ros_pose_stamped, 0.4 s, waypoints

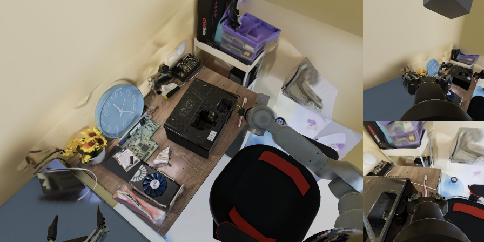R 594 -414 18, 52 -33 -79, -72 -66 -21, 30. L 415 322 341, 93 -25 -27, -27 -96 -1, 101. Camera 152 172 994, 47 -27 -84, -50 -87 0
right_pose: {position: {x: 0.5941, y: -0.4141, z: 0.0180}, orientation: {x: 0.851, y: -0.412, z: 0.325, w: 0.034}}
right_gripper: {position: 0.0303}
left_pose: {position: {x: 0.4149, y: 0.3220, z: 0.3413}, orientation: {x: 0.790, y: -0.110, z: 0.599, w: 0.077}}
left_gripper: {position: 0.1010}

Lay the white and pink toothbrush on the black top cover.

right_pose: {position: {x: 0.5934, y: -0.4138, z: 0.0094}, orientation: {x: 0.851, y: -0.412, z: 0.323, w: 0.035}}
right_gripper: {position: 0.0295}
